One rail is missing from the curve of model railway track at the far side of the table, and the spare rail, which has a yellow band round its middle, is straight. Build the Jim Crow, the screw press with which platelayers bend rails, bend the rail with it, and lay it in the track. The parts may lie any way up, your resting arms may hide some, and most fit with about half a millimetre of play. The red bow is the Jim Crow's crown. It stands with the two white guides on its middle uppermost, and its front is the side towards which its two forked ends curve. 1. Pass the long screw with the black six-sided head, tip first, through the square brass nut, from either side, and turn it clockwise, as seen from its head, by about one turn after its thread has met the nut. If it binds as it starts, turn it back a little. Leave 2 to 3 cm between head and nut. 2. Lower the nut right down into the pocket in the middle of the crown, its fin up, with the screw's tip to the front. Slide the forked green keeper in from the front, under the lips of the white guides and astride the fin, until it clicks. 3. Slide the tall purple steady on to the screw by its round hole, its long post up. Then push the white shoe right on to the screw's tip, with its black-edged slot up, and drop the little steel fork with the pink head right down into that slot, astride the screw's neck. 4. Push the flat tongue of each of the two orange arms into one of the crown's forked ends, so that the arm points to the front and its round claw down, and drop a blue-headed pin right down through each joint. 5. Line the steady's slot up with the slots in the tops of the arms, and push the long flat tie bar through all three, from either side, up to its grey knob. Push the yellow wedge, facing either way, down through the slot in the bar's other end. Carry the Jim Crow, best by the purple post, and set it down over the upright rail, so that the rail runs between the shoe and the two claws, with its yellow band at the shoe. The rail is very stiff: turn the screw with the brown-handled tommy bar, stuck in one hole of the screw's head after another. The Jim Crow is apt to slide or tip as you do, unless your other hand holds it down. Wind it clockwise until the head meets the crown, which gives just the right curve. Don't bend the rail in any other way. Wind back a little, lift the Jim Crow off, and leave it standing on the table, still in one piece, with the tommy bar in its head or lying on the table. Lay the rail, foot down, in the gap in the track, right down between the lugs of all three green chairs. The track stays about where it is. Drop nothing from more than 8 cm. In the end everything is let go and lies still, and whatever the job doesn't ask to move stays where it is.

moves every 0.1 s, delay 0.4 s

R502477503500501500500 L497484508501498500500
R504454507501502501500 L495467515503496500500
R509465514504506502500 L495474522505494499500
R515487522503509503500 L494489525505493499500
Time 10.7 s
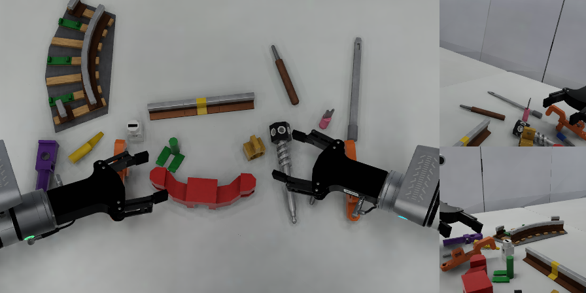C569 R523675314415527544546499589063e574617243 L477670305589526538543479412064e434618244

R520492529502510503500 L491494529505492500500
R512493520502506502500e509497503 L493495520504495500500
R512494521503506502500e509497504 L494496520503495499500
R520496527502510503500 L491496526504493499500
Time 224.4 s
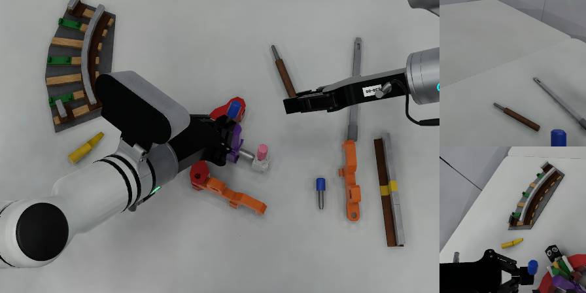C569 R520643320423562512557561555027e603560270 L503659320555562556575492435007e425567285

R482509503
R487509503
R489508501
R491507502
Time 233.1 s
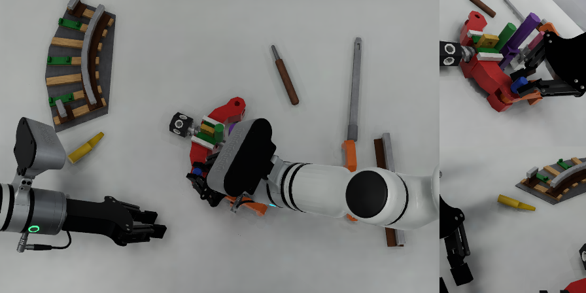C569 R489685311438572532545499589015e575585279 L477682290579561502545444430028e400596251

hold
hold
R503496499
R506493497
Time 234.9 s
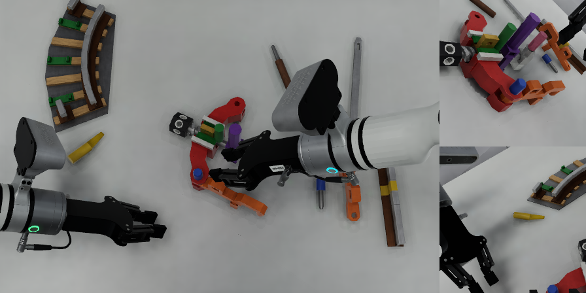C569 R500665307428568511544533584033e594574275 L477682290579561502545444430028e400596251

R530475506486504494500
R533483507488505492500
R524490505492504494500
R525494505494505492500
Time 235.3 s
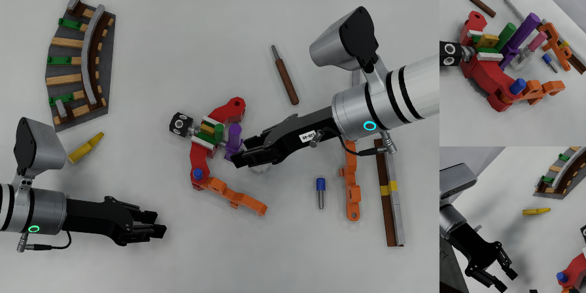C569 R506654307427568497546553571033e594566276 L477682290579561502545444430028e400596251

R532498504492506489500
R523497507496504492500
R520500505497505491500
R527504503495508487500
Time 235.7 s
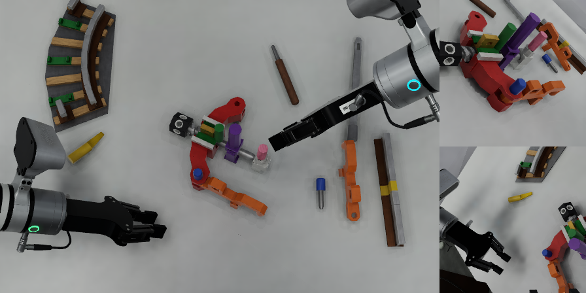C569 R518647309433573489555560558033e593558278 L477682290579561502545444430028e400596251

R529507506497509485500
R525509506499509485500
R521512504500509485500
R519513505500509485500
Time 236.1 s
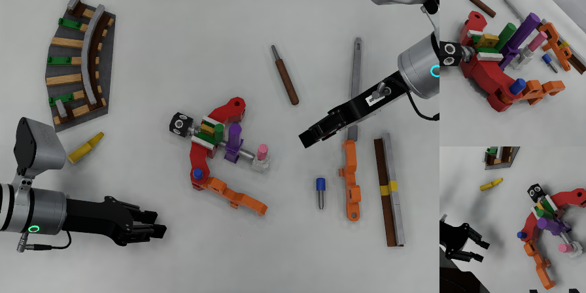C569 R531648310444582487570555545033e591552278 L477682290579561502545444430028e400596251

R515513505501509485500
R512514504502509485500
R505507502502504492500
R503506503502503493500
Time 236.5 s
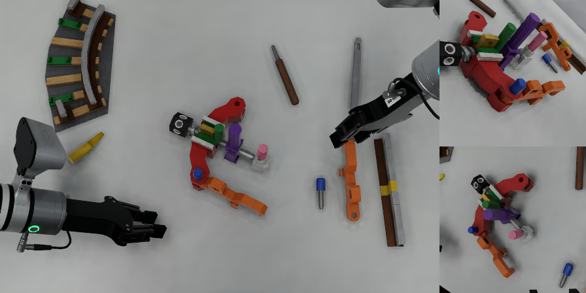C569 R542654311462592491587539531033e588545279 L477682290579561502545444430028e400596251

R507509503502506491500
R505508501502504492500
R502504502501502495500
R502503502501502495500
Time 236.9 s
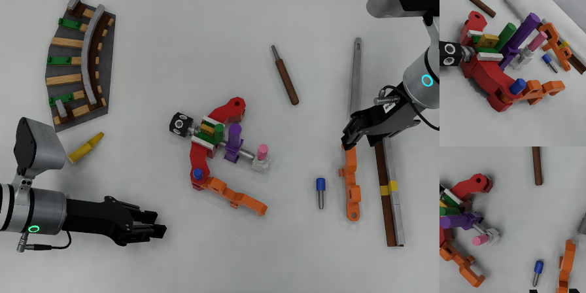C569 R547659312478597496595522520033e581541281 L477682290579561502545444430028e400596251

R503504502502504495500
R502505501502503495500
R502505501501503495500
R502505501501503494500
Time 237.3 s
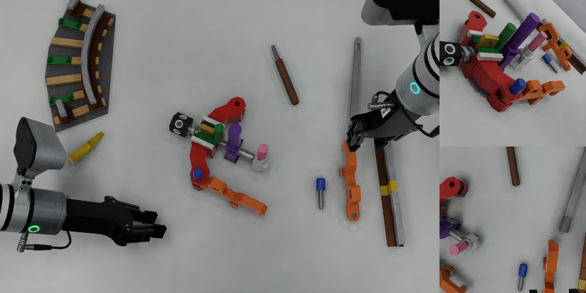C569 R550662313488599499598512514033e575539282 L477682290579561502545444430028e400596251

R502503501501502496500
hold
hold
hold
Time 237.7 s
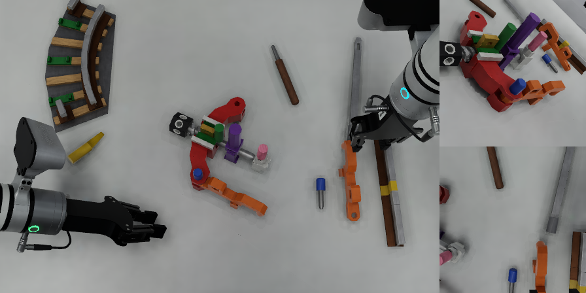C569 R552664313496600501600504507033e570539283 L477682290579561502545444430028e400596251

hold
R499514504
R498528509
R498525504
R498524501
R498524504
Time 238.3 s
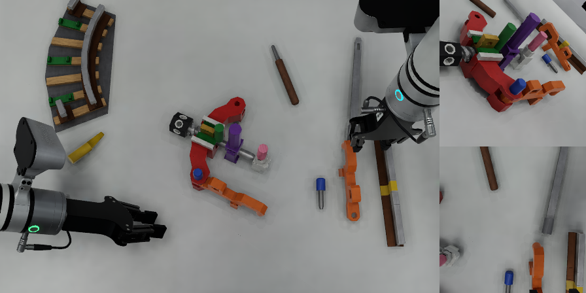C569 R552665313498600502600502507033e568539283 L477682290579561502545444430028e400596251

R498523502
R498520500
R498517499
R499514498
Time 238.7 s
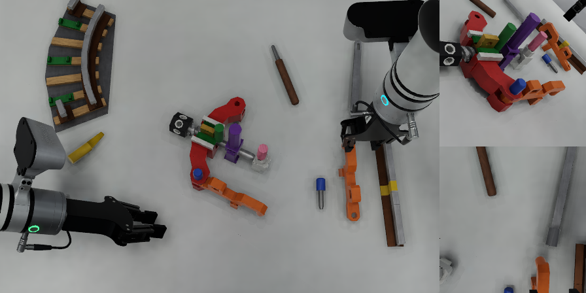C569 R551674317498600502600501507033e566548286 L477682290579561502545444430028e400596251

R499511499
R499507499
R499506499
R499507500
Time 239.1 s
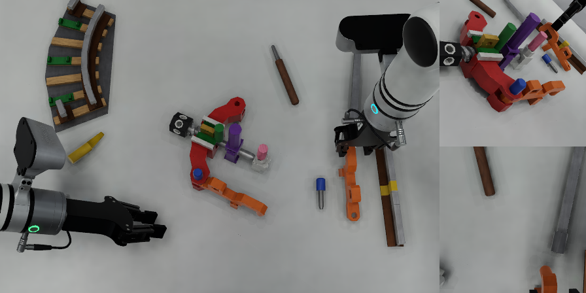C569 R551683318498600502600501507033e565556287 L477682290579561502545444430028e400596251

R499508500
R499508500
R499505500
R499502499500500500467
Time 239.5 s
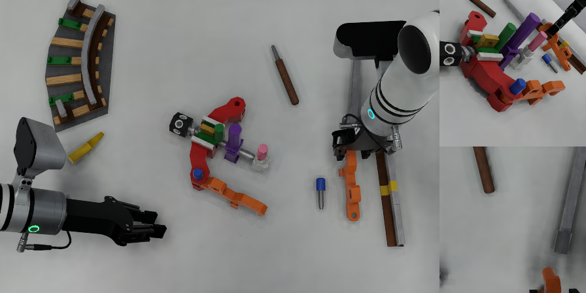C569 R551685318498600502600501507033e564559287 L477682290579561502545444430028e400596251

R499501500500500500467
R500500500500500500479
R500500500500500500487
R500500500500500500487
